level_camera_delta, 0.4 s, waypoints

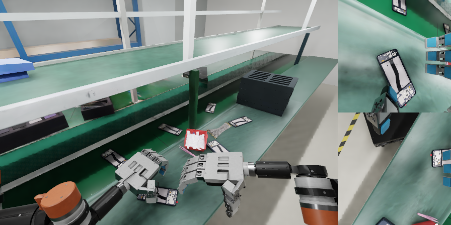R 152 551 318, 26 97 -3, 59 -18 -79, 141, tips -101 -33 150, -162 -198 128, -135 -219 125, -105 -237 123. L -73 582 388, -9 99 11, 6 -11 99, 90, tips -102 51 143, -125 156 144, -98 174 142, -67 185 140. Base. Camera 649, -1 52 85, 100 2 0

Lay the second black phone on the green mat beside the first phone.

R500500500500500500499t500500500i500500500m500500500r500500500 L500500500500500500502t500500500i500500500m500500500r500500500 B496505516
